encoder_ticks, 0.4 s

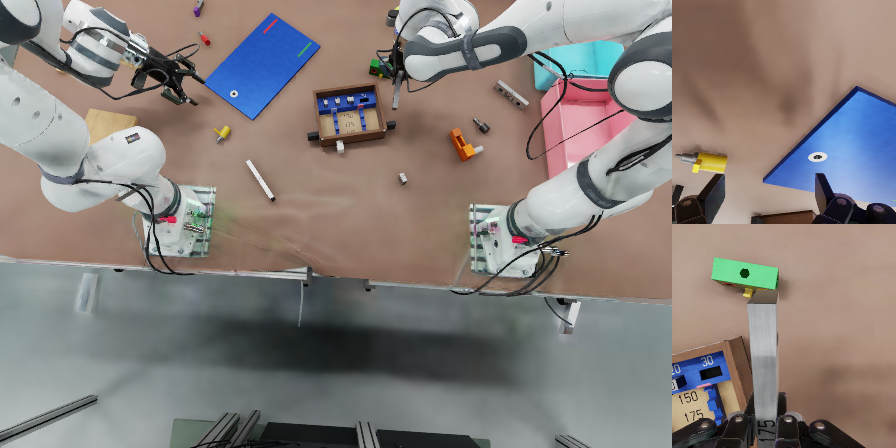R joints 18 10 26 -127 -12 138 56, 402 -145 149, 5 0 -100, -5 -100 0, 14. L joints 36 6 -22 -148 -47 127 -31, 373 478 79, -9 -63 -77, 99 -14 -1, 73. Camera -246 9 1035, 22 1 -98, 6 -100 0
2257,2161,2341,606,1917,3618,2681,14,2462,2121,1792,359,1513,3495,1693,73

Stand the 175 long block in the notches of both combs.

2277,2208,2350,661,1860,3586,2606,0,2521,2099,1859,353,1599,3441,1751,74
